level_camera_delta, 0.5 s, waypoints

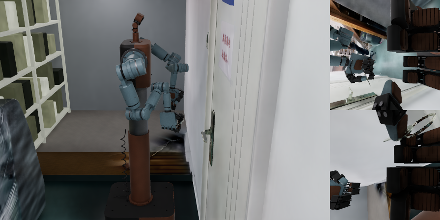R 100 802 1932, 54 18 82, 32 -95 0, 0, tips -72 -84 96, -69 -98 103, -39 -86 79, -14 -81 61, 5 -92 52. L 64 761 2170, -9 20 -98, -44 87 22, 21, tips -72 82 100, -70 109 105, -48 123 107, -12 82 61, 8 92 54. Base. Camera 1792, 0 34 94, 100 0 0

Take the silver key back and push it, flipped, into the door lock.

R545525339468576480500t500501501i500500500m500500500r500500500l500500500 L500500500500500500503t500500500i500499500m500499500r500500500l500500499
